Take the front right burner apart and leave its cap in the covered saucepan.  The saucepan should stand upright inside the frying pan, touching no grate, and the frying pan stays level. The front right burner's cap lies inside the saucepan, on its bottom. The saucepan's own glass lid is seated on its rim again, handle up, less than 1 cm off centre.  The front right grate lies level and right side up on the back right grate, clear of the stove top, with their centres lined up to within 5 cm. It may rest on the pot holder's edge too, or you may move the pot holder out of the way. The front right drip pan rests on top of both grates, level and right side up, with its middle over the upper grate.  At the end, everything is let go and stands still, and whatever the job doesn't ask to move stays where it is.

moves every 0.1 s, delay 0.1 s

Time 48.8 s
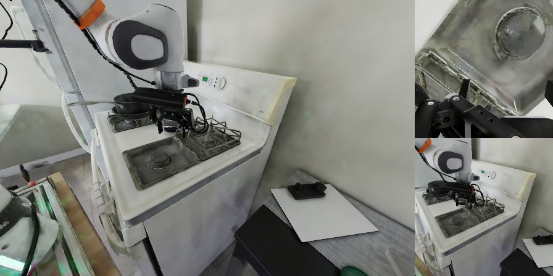C532 R473571362497600500403497522089e406437293

R478512479500510497500
R480511481499509497500
R483508483499508497500
R486505485499507497500
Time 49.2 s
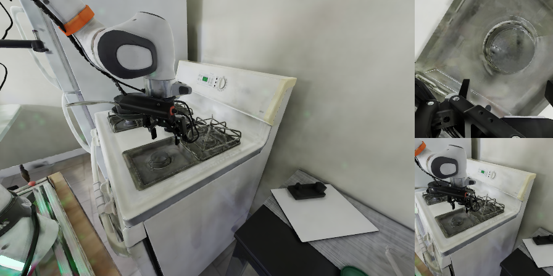C532 R468575358497600500404497529089e405437291

R488503487500506497500
R490502487500505497500
R491502488500505497500
R491502488500505498500
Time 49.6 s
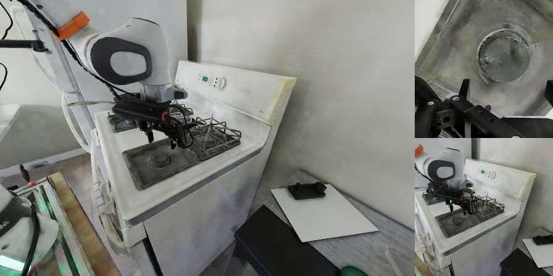C532 R465578356497600500406498534089e404437291

R491502488500505498500
R492500489500504498500
R493498491500503498500
R495497493500503498500
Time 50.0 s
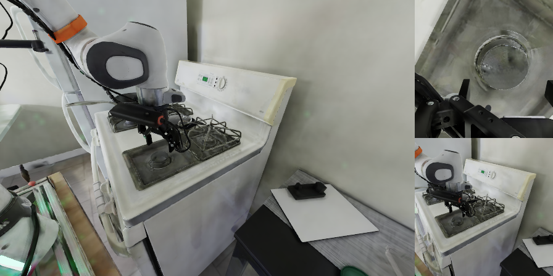C532 R464580355497600500407498536089e404437291

R496496494500503497500
R496495494500502497500
R496495494500502498500
R496495493500502498500
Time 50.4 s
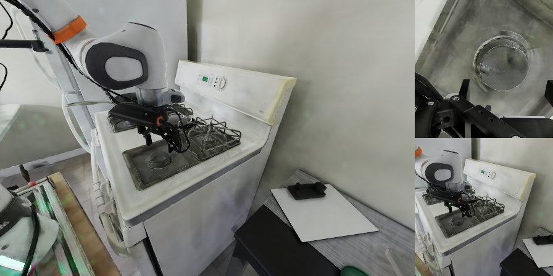C532 R463580355498600500407498537089e404437291

R496495493500502498500
R496496493500502498500
R496496493500502498500
R496496493499502498500
R496496493500502498500
R496496493500502498500
R496496493500502498500
R496495493500502498500
R496495493500502498500
R497495494
R498496494
R498497495
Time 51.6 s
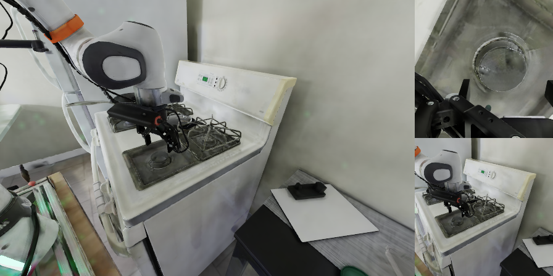C532 R463579354498600501407498537089e403437290

R498497495
R498498495
R498498495
R498497495
R499497495
R499497495
R499497495
R499503495
R499509494499502497500
R499515495
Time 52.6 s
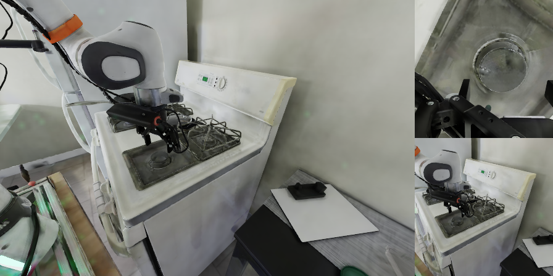C532 R463580354499600501407499538089e403437290

R499518496
R499519497
R500515498
R501513499
